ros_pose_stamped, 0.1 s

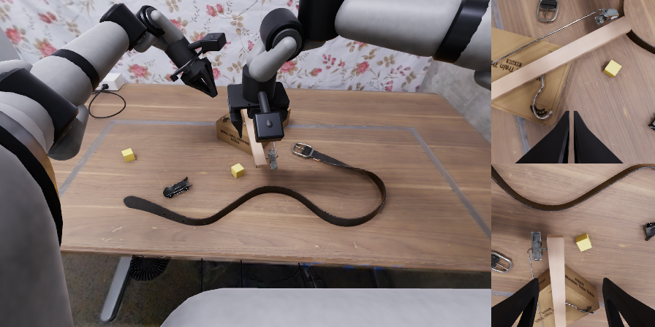R 461 37 196, 10 2 -99, -15 99 0, 55. L 616 138 196, -12 -58 -81, -95 31 -8, 3. Base. Camera 66 61 503, 70 -1 -71, 0 -100 2
right_pose: {position: {x: 0.4614, y: 0.0371, z: 0.1964}, orientation: {x: -0.077, y: 0.996, z: 0.005, w: 0.051}}
right_gripper: {position: 0.0554}
left_pose: {position: {x: 0.6163, y: 0.1376, z: 0.1960}, orientation: {x: 0.546, y: -0.778, z: 0.211, w: 0.228}}
left_gripper: {position: 0.0035}
base: {forward: 0.0000, left: 0.0000, turn_left: 0.000}

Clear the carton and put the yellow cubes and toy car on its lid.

right_pose: {position: {x: 0.4613, y: 0.0371, z: 0.1962}, orientation: {x: -0.077, y: 0.996, z: 0.004, w: 0.051}}
right_gripper: {position: 0.0546}
left_pose: {position: {x: 0.6163, y: 0.1376, z: 0.1961}, orientation: {x: 0.546, y: -0.778, z: 0.211, w: 0.228}}
left_gripper: {position: 0.0033}
base: {forward: 0.0098, left: -0.0002, turn_left: 0.000}
